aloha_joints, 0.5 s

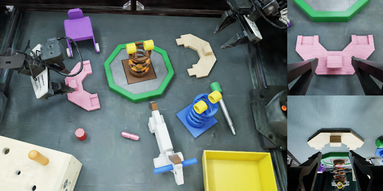R joints -82 5 40 -132 -60 54, 257 -290 72, -15 61 -77, -97 -25 -1, 54. L joints 17 -15 67 -46 -2 47, 93 185 55, 19 -61 -77, -96 -28 -2, 53. Camera -261 -11 699, 44 -4 -90, 1 -100 5
[0.302, -0.269, 1.166, -0.797, -0.030, 0.823, 0.90, -1.432, 0.080, 0.702, -2.310, -1.054, 0.947, 0.91]

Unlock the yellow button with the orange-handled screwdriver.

[0.331, -0.316, 1.180, -0.754, 0.004, 0.797, 0.92, -1.432, 0.080, 0.702, -2.310, -1.054, 0.947, 0.91]
